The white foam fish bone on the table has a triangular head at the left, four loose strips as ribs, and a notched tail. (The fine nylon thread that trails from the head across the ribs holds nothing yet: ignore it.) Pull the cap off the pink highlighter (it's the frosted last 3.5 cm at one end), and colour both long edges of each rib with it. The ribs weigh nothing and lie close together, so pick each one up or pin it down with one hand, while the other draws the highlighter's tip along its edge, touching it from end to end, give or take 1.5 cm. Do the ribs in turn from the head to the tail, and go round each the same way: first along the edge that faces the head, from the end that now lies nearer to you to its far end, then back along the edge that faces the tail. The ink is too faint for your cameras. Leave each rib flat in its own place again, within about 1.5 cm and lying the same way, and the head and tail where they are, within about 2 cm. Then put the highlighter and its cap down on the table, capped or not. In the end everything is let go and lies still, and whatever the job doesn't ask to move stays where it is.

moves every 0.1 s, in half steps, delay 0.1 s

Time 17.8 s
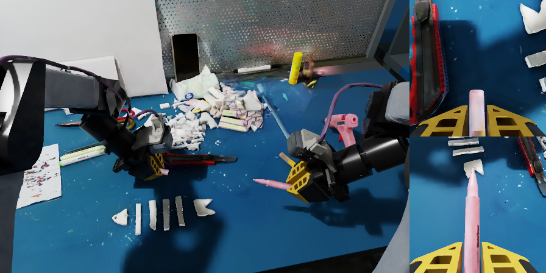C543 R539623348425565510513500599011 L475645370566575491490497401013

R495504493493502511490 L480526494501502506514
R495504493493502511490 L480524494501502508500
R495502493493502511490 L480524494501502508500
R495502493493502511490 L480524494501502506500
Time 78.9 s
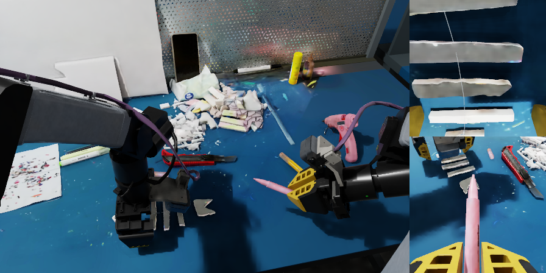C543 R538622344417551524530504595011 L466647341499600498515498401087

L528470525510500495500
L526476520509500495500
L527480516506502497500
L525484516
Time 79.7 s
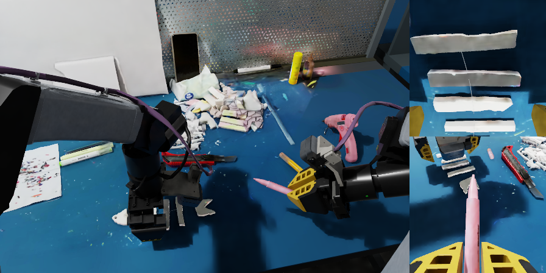C543 R538622344417551524530504595011 L472646343500600499514499401087

L511506509498500500500
L509506509498500500500
L507506507
L506510505498500500500
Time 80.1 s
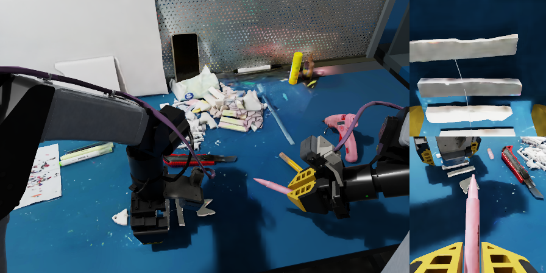C543 R538622344417551524530504595011 L472648343498600497513498401087

L504516502496500502500
L502520500494500501500
L500500500500500500500
hold
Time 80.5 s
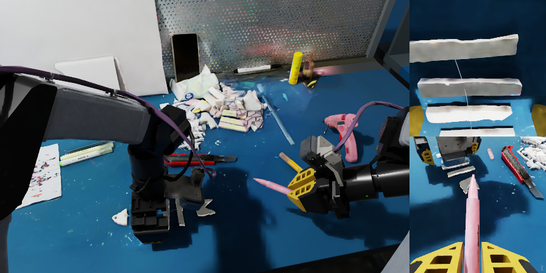C543 R538622344417551524530504595011 L472648343498600497514497401087

L500498500
hold
L500496498
L500496498
L500498500502500500495
L500500500502500500495
L500500500502500500490
L500500500502500500490
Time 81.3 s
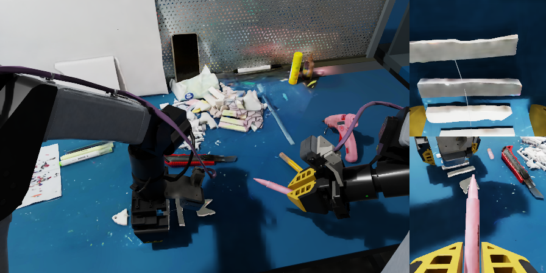C543 R538622344417551524530504595011 L472648343497600497513497401080

L500500500502500500490
L500500500502500500490
L500500500502500500491
L500500500502500500495
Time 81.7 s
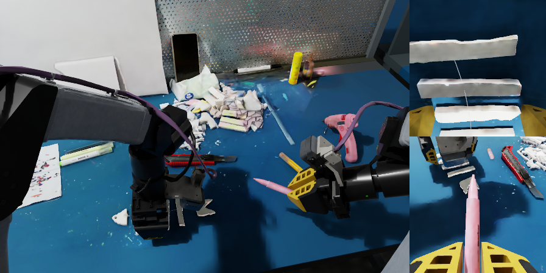C543 R538622344417551524530504595011 L472648343497600497513497401068

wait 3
L500480500501502492506
L502462500501502486500
L508438501501506472500
L516414501502508456500
L522400506503512446500
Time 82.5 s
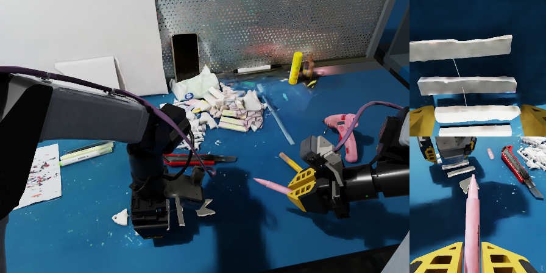C543 R538622344417551524530504595011 L472644343503600497513496401068

L530398505503514442500
L544404504501518442500
L556404507501520440500
R488502501500496498490 L567402516504518436500
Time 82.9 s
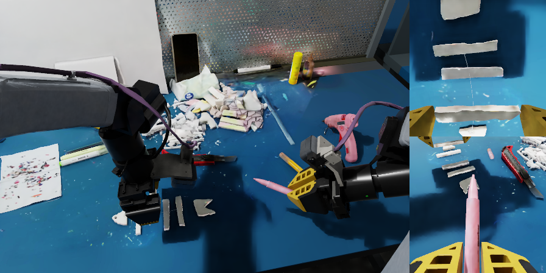C543 R538622344417551524530504595011 L475635343525597495509492401068

R476504504500494498490 L572396525508518434500
R461506507500490496490 L580400527510516435500
R449508507498486496490 L584404530510516433500
R451508506499486494490 L589418532510516433500
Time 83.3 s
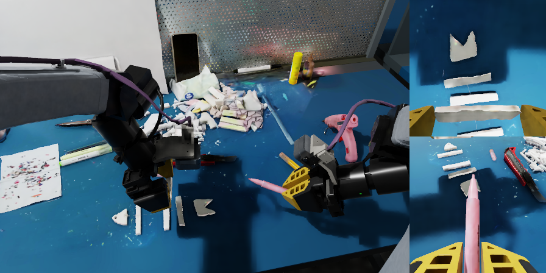C543 R534622345417552520525504597011 L485627345548587492503489401068

R461508505499490494490 L591428538512516433500
R478506504498496496490 L571444537513512447500
R490506503 L569456538513512449500
R498504500 L567462538512510451500
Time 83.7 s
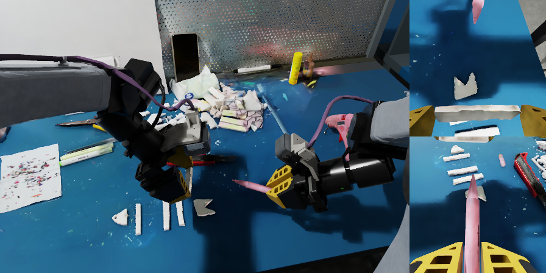C543 R529623346416553516521504598011 L494623347565576490497489401068

R498504498 L565464538512510453500
R496504498 L553468533510508461500
R496504498 L548470526509508465500
R496504498 L546472522507508468500
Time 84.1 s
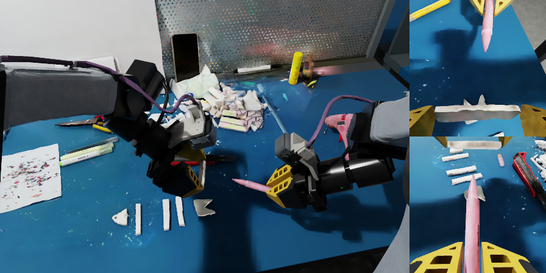C543 R529623346416553516522504598011 L500623350574567490494492400068

R496504496 L542476520507506470500
R496504496 L541478518506506472500
R496504496 L537478517506506474500
R498504496 L535482515504506476500
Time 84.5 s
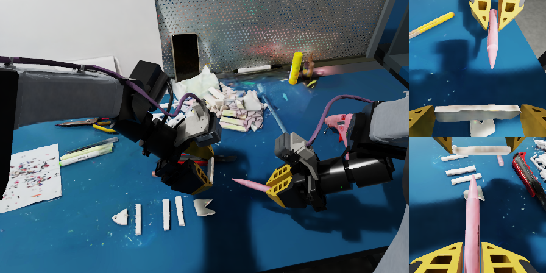C543 R529623346417553516522504598011 L504622352578562491492495400068

R498504496 L533486513502506478500
R496504496 L527484510502506480500
R498504496 L521480510504506482500
R498504496 L517478510506506482500
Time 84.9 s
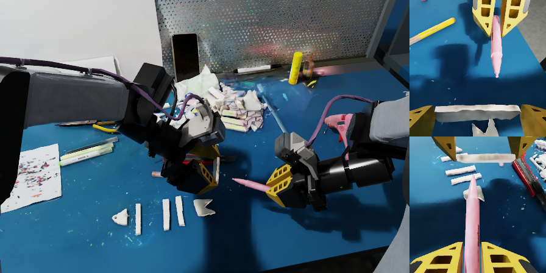C543 R529623346417553516522504598011 L506623352580560490492494401068

R499504494 L517478510505504484500
R499504494 L515478509505504484500
R499504494 L515480507503504484500
R499504494 L514480505503506484500
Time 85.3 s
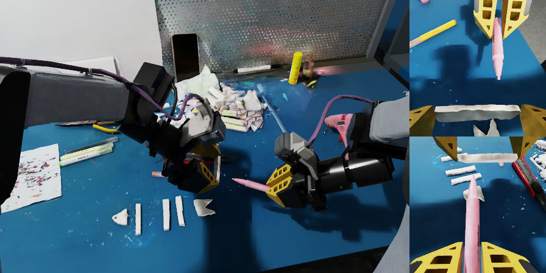C543 R529623346417553516522504598011 L507623353580559490492495400067

R498504496 L514482505503506486500
R498504496 L514482505503506486500
R498504496 L514482505503506486500
R498504496 L514482505503506486500
R498504496 L514482505503506486500
R498502496 L514482505503506486500
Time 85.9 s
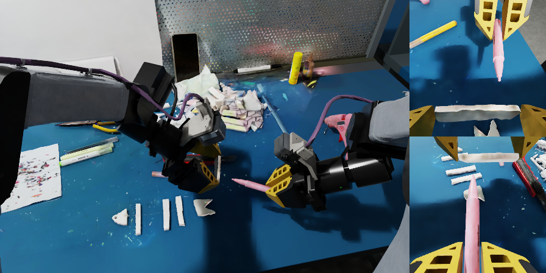C543 R529623346417553516521504598011 L507623353581558490491494401067

R498502496 L511482507505504488500
R498502496 L509484509505502490500
R500502496 L507484509505502492500
R500502496 L505488507505502494500
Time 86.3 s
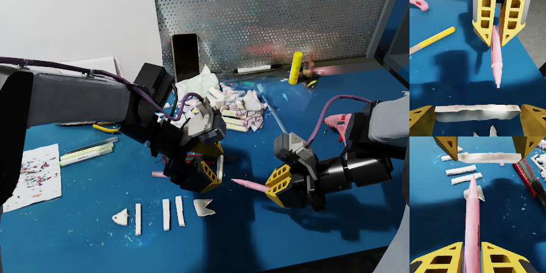C543 R529623346417553516521504598011 L508622353583555489490495401067

R501502494 L503490506
R500502496 L503490508
R500502496 L501492508
R500502496 L501492508
R501502494 L501492508
R500502496 L501490508
R500502496 L501492508
R498502496 L501492508
R483520488 L502496504502500498500
R466540481 L500502498500500500500
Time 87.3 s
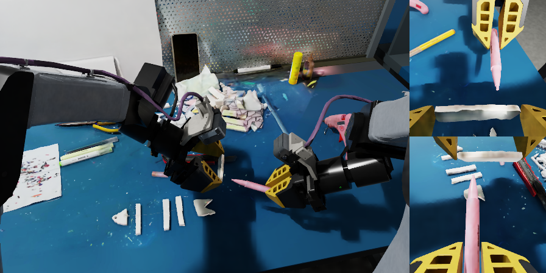C543 R529624346417553516521504598011 L508622353583554488489494401067

R455528484
R458500502
R480470522510504497490
R496460522510506499490
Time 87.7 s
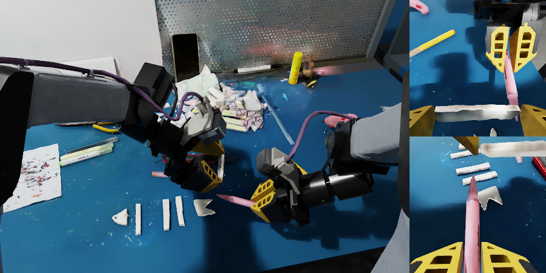C543 R521627343417554513519506598011 L508621353583554488489495401067

R507462515504504498490
R509460513
R509466513
R507474507
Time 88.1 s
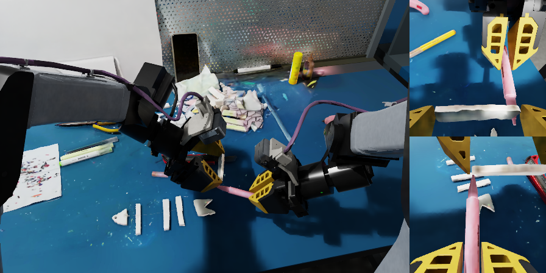C543 R521624345417554514520505598011 L508621353583554488489495401067

R507482511
R506486519
R507488529
R509490537
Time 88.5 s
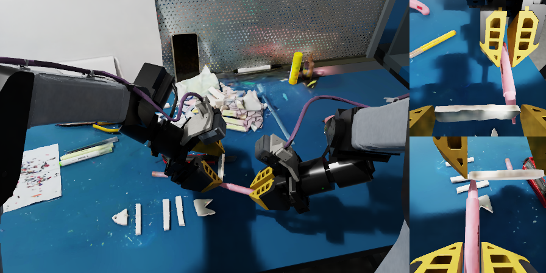C543 R522623345418555514520505598011 L509621353584553489489496401067

R508492543 L496502496
R508490545 L497502494
R506490545506502503490 L497504494
R504490543504502504490 L497504494
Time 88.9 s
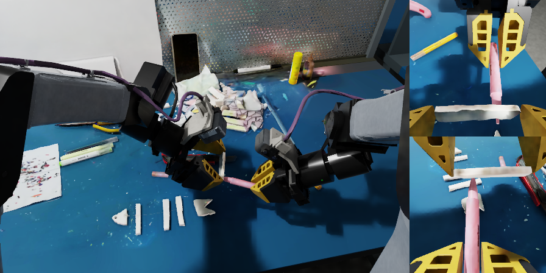C543 R523623350418556514520505598011 L509621353584553489489497401067

R502492542504502504490 L496504496
R502492544504502504490 L496504496
R502492544503502506490 L496504496
R500492544503502506490 L496504498
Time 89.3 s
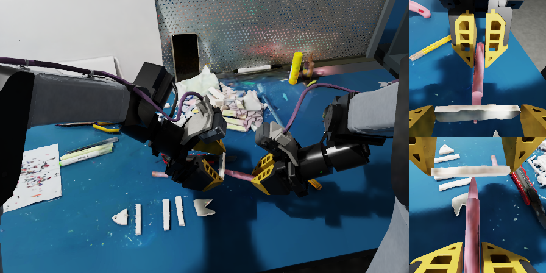C543 R523624354419556514521505598011 L509621353584553489489496401067

R500492544503502506490 L496504498
R498492542503500506490 L496504498
R497494534503500506490 L496504498
R496496524503500506490 L496504498
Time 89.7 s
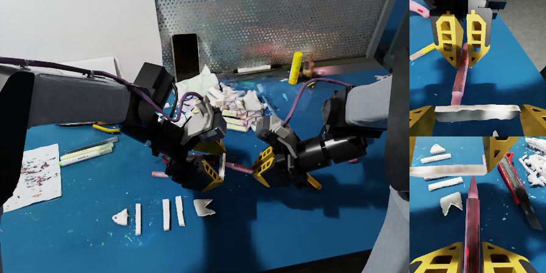C543 R524624359419556515521504598011 L509621353584553488489496401067

R514510503503500506490 L496504498
R535524493503500506490 L496502500
R549524486503500506490 L496502500
R558518477
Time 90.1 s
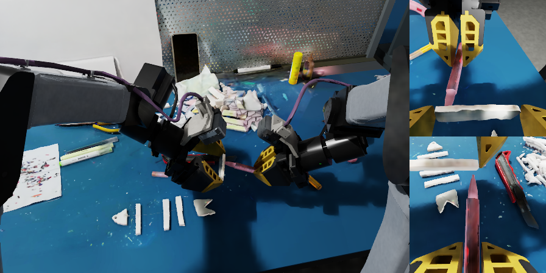C543 R528626359419556517522503598011 L509621352584553488489495401067

R547480474499496506490
R536446479497494506490
R521444488499494506490
R503446494500496504490
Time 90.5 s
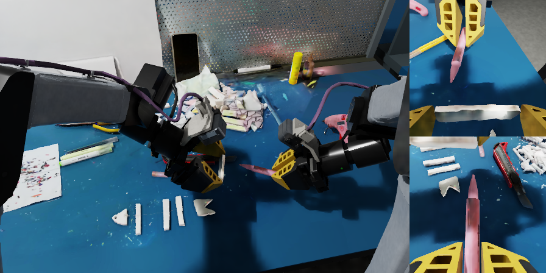C543 R535622358419556517522502598011 L509621352584553488489494401067

R483452490495498506490 L498500504
R466454497
R453456506
R453472508
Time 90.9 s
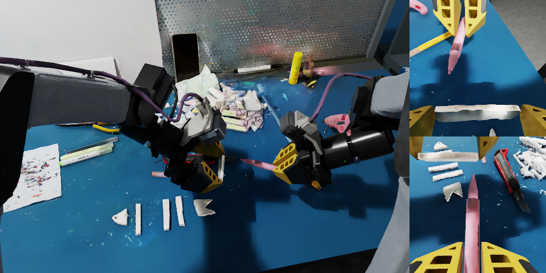C543 R531619357418556514520505598011 L508622352583554488489494401067

R461492509504502504490
R475510506504504504490
R484518503504504504490
R488516505506504505490 L502496502
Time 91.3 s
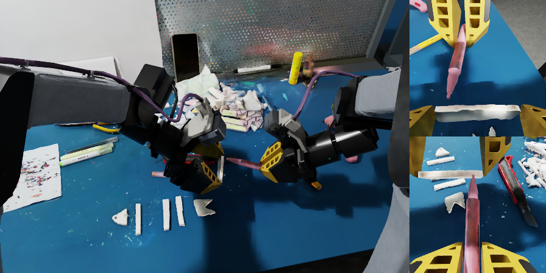C543 R527621357418555514520506598011 L508623352582556488490493401067

R490518505506502503490 L504492502
R492514503 L506488501501502494500
R496510502 L508486499501504492500
R497506492 L510486499501504490500
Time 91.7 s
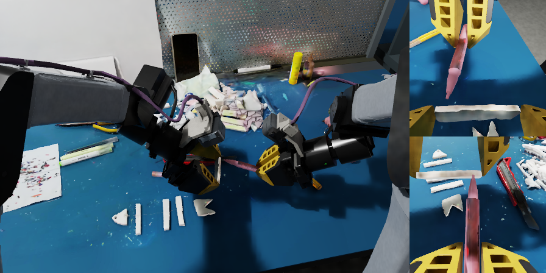C543 R526622358417553516521504598011 L507624353581557489491493401067

R498504482 L510484499501504490500
R496502474 L510484499501504490500
R497500468 L512484501503504490500
R497500464 L512484503505504490500
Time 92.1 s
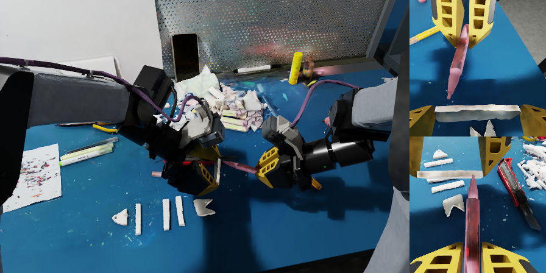C543 R525622356417553516521504598011 L506624352581558488491492401067

R499500464 L512484505505504490500
R499500464 L514482505505504488500
R501500464 L514482505505504488500
R501500464 L514484505507504491500
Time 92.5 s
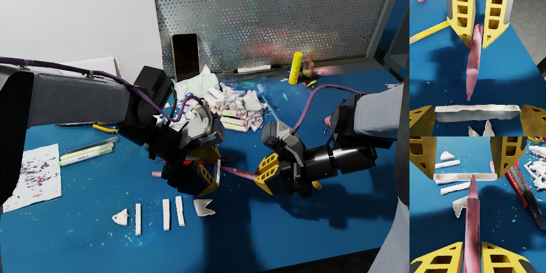C543 R524622351416552516522504598011 L507624351581557488491491401067

R503502464 L511484507507504491500
R503502462 L511484507507504491500
R503500462 L511484507507504491500
R504500460 L514484505507504491500
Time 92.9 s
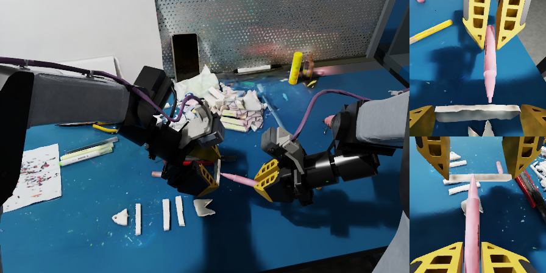C543 R524621347416552516521504598011 L507624351581557488491491401067

R504500460 L511484507507504491500
R505500468 L511484507507502491500
R506498476 L511486507505502492500
R532494483 L510486505505502492500
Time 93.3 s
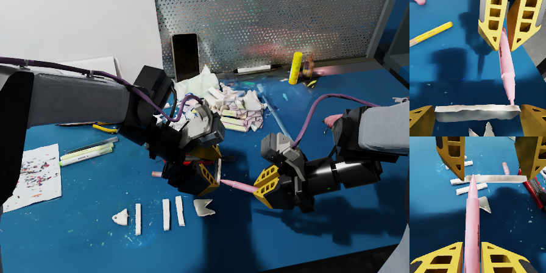C543 R523621344417553516521503598011 L507623352582556488491492401067

R553488487 L510488505505502492500
R567494492 L488488501505500509500
R563502496 L466488495504496524500
R547508488496502500490 L445490489505492539500
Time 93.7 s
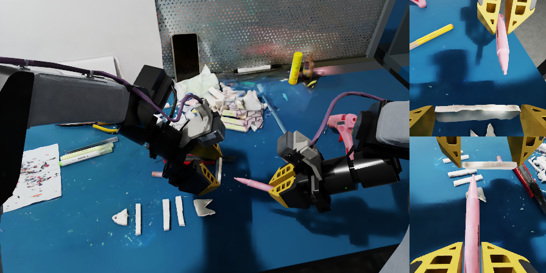C543 R532620345418554519524502597011 L506624351581558487490492401067

R537504485498510500490 L431488488508490549500
R527502490498512502490 L423486485509490553500
R519506494498512502490 L419490489511490555500
R510504495500506502490 L415500488509490557500
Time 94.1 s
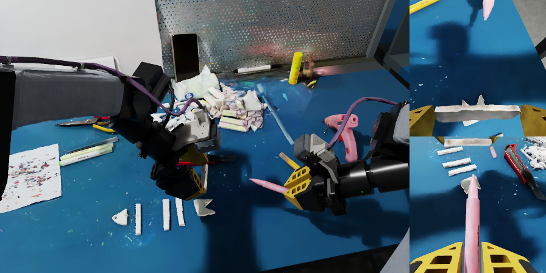C543 R537622344419554522529504596011 L497625349566575490496491400067

R506500497 L413510488507488559500
R506498499 L415516488507488561500
R506498499 L419520489509488561500
R506498499 L423526487509488561500
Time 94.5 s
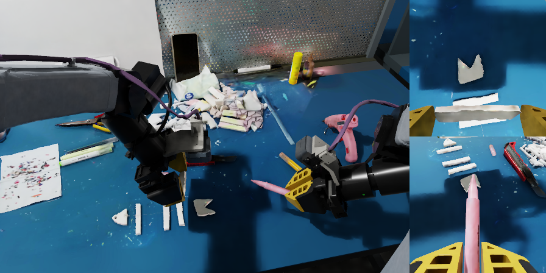C543 R538622344419554522529504596011 L486629348544589494502492400067

R504498498 L429532486507488561500
R504498498 L433542482504486563500
R504498498 L437548482503484560500
R504498498 L447542483500484548500
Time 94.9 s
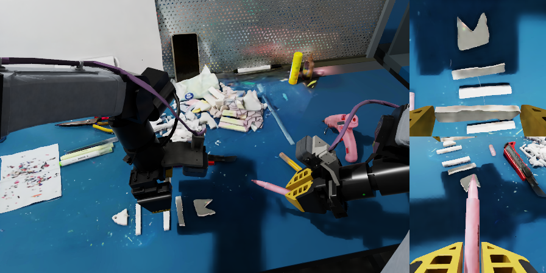C543 R538622344419554523529504596011 L479634347521598500506498400067

R504498498 L453546486499486538500
R504498498 L457550486495488532500
R504498498 L463552487496490528500
L473546492498492524500
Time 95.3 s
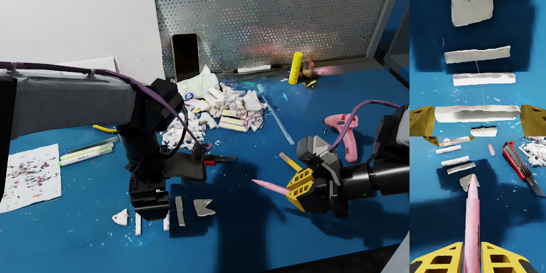C543 R538622344419554523530504595011 L475638346509600499510499400067

L478534494500494518500
L482528498501494514500
L482530498501494512500
L482534496501494512500
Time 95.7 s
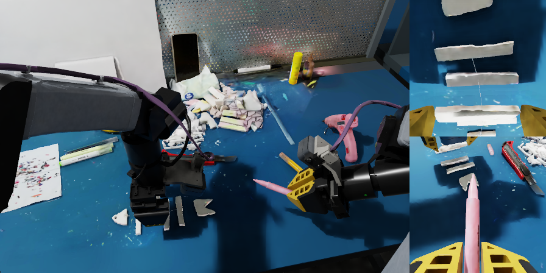C543 R538622344419554523530504595011 L474641346506600500510499401067

L482536494499494512500
L484532497499496510500
L486524499501496510500
L484520497501496510500
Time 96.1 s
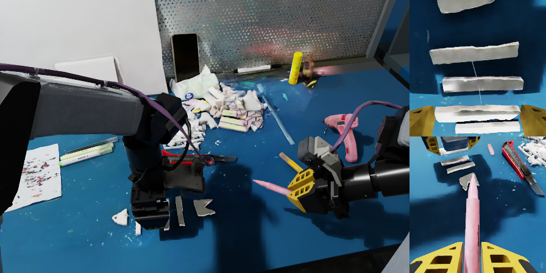C543 R538622344419554524530503595011 L474644346505600500511499401067

L484518495499496510500
L484516495499496510500
L484516495499496510500
L484516495499496510500
L484516495499496510500
L484516495499496510500
L483516492499496510500
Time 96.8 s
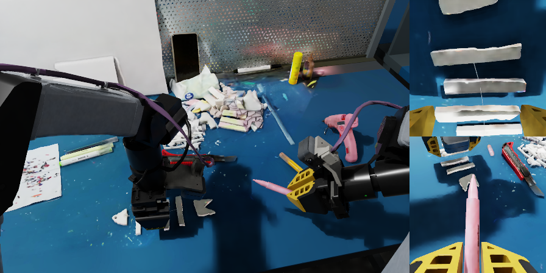C543 R538622344419553524530503595011 L474644346505600500511500401067

L486514495499496510500
L490508495499498506500
L494504499
L494504499
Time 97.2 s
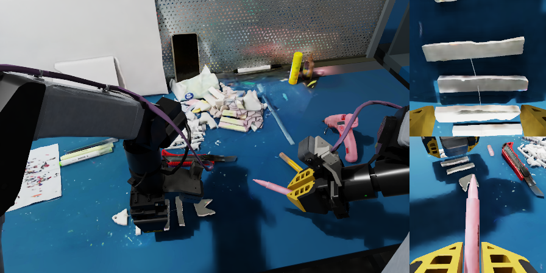C543 R538622344419553524530503595011 L473645345502600500512499401067

L494504497
L494504497
L494504497
L494502497
L496502498
L494502497
L494502499
L496502500
L496502498
L496502498
L494502497
L494502499
L492508497497498506500
L490514495497496508500
L490512495497496508500
L490514495495498508500
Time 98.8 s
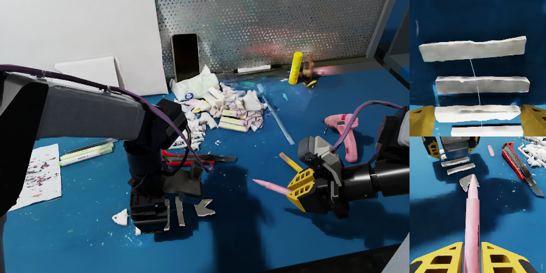C543 R538622344419553524530504595011 L472647345501600499513499401067

L491516493495498508500
L491518491493498507500
L491518491493498507500
L500500500500500500500
